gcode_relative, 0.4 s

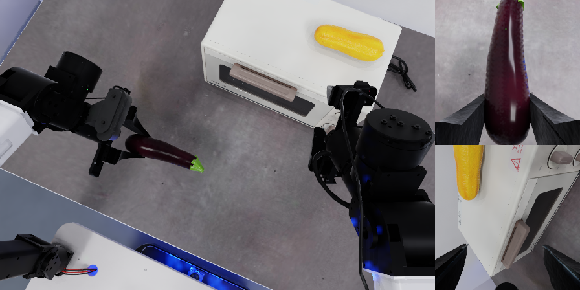R 457 -89 281, 68 36 -64, -61 -19 -77, 75. L 299 202 156, 8 -60 -80, -99 -13 0, 40. Camera 231 1 759, 21 10 -97, 40 -92 -1

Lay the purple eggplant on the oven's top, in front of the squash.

T1 G91 G1 X-22.5 Y8.8 Z0.0 A-0.8 B0.0 C2.7 S75.4
T2 G91 G1 X13.2 Y-39.7 Z16.7 A-1.0 B0.0 C4.1 S22.2
